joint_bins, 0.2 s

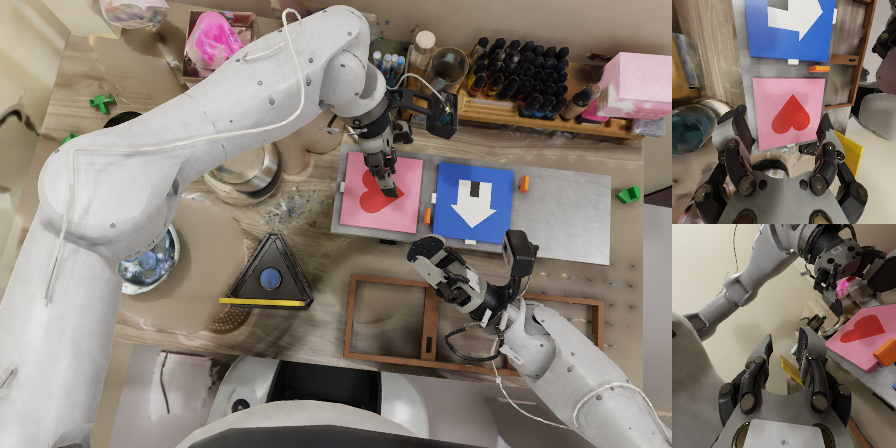R joints -68 -34 28 -95 -14 -54 -25, 322 -81 222, 36 86 36, 70 0 -71, 34. L joints 0 -84 11 -46 -11 -49 -60, 460 -29 163, -25 -44 -86, -95 -6 31, 89. Camera 223 24 913, 17 3 -99, 18 -98 0

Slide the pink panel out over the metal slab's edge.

128 128 128 128 128 128 128 75 134 124 129 136 135 125 135 190
